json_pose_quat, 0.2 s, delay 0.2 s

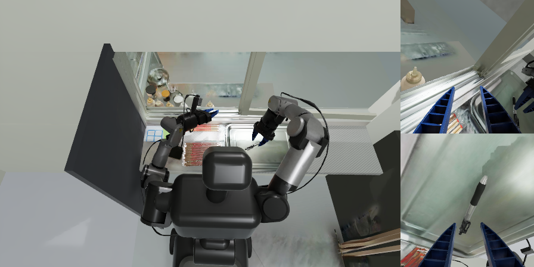R 373 -242 49, -21 23 -95, -74 -68 0, 39. L 516 -8 140, 57 -75 -33, -56 -65 51, 39. Camera -187 36 1195, 47 3 -88, 2 -100 -2
{"right": {"position": [0.373, -0.242, 0.049], "rotation": [0.064, -0.904, 0.397, 0.144], "gripper": 0.039}, "left": {"position": [0.516, -0.008, 0.140], "rotation": [0.393, 0.802, -0.143, 0.427], "gripper": 0.039}}

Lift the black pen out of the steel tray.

{"right": {"position": [0.372, -0.239, 0.045], "rotation": [0.063, -0.884, 0.447, 0.123], "gripper": 0.033}, "left": {"position": [0.516, -0.009, 0.141], "gripper": 0.040}}
